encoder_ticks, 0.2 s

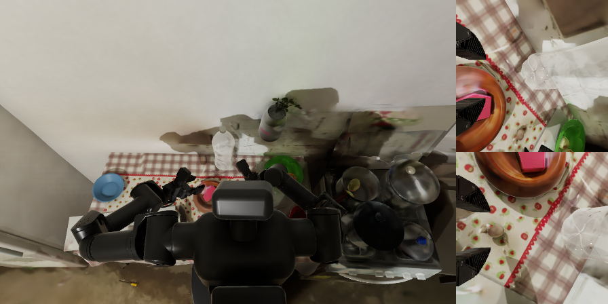R joints -24 -26 46 -103 -79 69 -51, 362 -47 77, 29 18 -94, 51 -86 0, 51. L joints -7 67 -45 -115 46 20 -1, 383 187 120, 51 -51 -69, -71 -70 0, 54. Camera -155 39 1399, 49 -1 -87, -2 -100 -1
1775,1748,2574,876,1144,2828,1468,51,1965,2809,1531,742,2574,2281,2041,54

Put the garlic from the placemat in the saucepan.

1770,1750,2585,893,1168,2817,1494,50,1966,2809,1531,743,2574,2281,2041,55
